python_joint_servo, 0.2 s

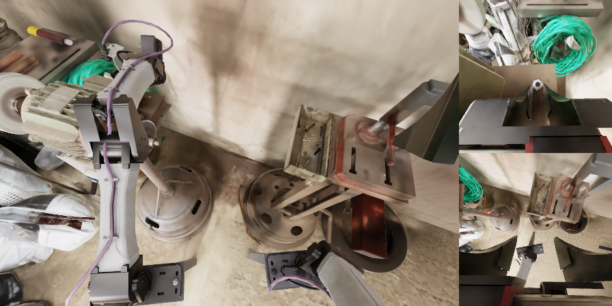R joints -40 63 104 -90 -20 -21, 163 -288 1355, 69 -14 -71, -20 -98 -1, 87. L joints -2 155 140 -44 -62 -53, 592 322 1058, 28 87 -40, 95 -32 -4, 24. Camera 60 8 1552, 46 -7 -88, -8 -100 4
right.servo_j([-0.699, 1.098, 1.810, -1.571, -0.349, -0.371])
right.gripper.move(0.087)
left.servo_j([-0.036, 2.708, 2.452, -0.765, -1.081, -0.927])
left.gripper.move(0.024)

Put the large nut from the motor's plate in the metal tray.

left.servo_j([-0.087, 2.643, 2.483, -0.888, -1.129, -1.016])
left.gripper.move(0.000)
